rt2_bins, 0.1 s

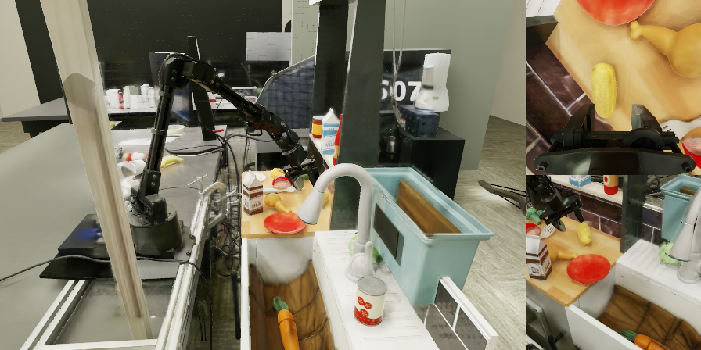R 338 190 196, 46 -7 -89, -70 58 -41, 41. Camera 189 -618 543, 4 93 -37, 100 -5 -2

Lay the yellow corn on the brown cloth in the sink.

0 129 128 126 128 128 128 46
